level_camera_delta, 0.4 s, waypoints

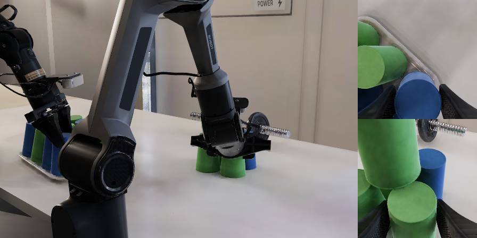R 121 261 883, 21 43 88, 97 0 -23, 49. L -251 230 863, 42 91 -4, -12 1 -99, 45. Camera 321, 0 21 98, 100 0 0

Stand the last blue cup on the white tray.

R500500500499500500496 L500504502499499501496
